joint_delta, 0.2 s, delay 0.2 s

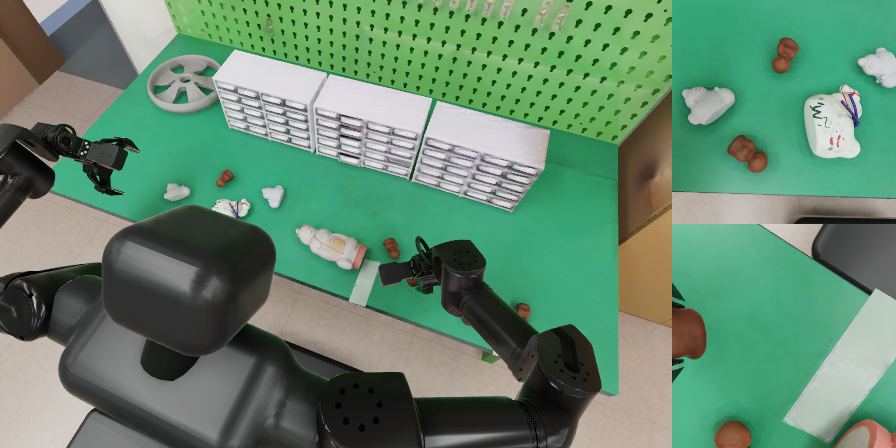R joints -67 -63 98 -106 14 12 53, 433 -267 65, 16 10 -98, 81 55 19, 33. L joints 54 64 54 -109 -3 0 -72, 349 514 229, 35 -20 -91, -94 -9 -34, 107. Camera -16 -218 1040, 46 20 -87, 39 -92 0

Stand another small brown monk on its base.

R511522612417864721603467
